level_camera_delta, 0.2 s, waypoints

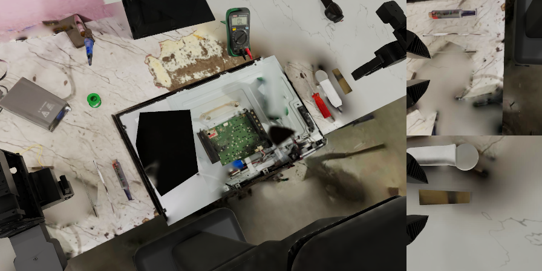R 652 637 432, -1 100 1, 90 0 43, 43. L -177 584 32, -2 100 3, -90 0 -44, 30. Camera 713, 20 94 29, 98 -21 0

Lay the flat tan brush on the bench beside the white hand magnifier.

R506449508501500501501 L500500500500500500501
